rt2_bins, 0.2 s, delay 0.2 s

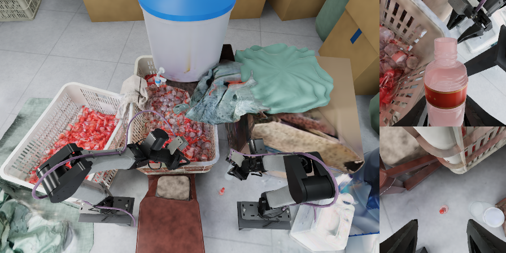R 190 -211 340, 15 49 -86, 87 -48 -12, 45. L 180 8 459, 9 -81 -58, -79 -42 46, 29. Camera -164 -1 1324, 50 0 -86, 3 -100 2

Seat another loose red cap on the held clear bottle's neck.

0 132 133 141 121 125 127 148 115 126 132 123 131 117 255
